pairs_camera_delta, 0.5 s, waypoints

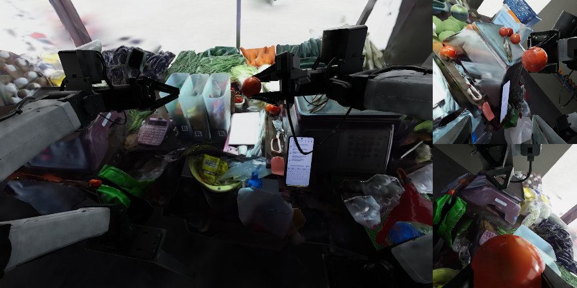R 88 -135 449, -96 2 27, -1 -100 3, 39. L -107 -125 460, 96 -16 25, 27 8 -96, 45. Camera 651, -7 -63 -77

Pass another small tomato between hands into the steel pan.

R: position x=+108 y=-16 z=+5 rotation rx=-21.1 ry=+30.9 rz=+26.4 grip=-2 | L: position x=-144 y=-2 z=+33 rotation rx=-3.7 ry=-38.9 rz=-3.7 grip=+1
